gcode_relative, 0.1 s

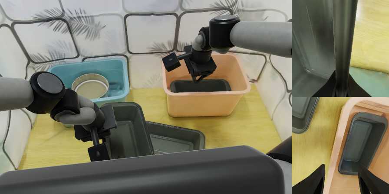R 462 -203 276, 14 2 -99, 98 14 14, 40. L 294 88 247, 15 -13 -98, -14 98 -15, 8. Camera -48 -10 790, 65 -4 -76, -10 -99 -3

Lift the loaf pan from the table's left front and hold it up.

T1 G91 G1 X0.0 Y0.0 Z0.0 A0.0 B0.0 C0.0 S40.0
T2 G91 G1 X0.4 Y-0.3 Z0.5 A0.0 B0.0 C0.0 S0.0
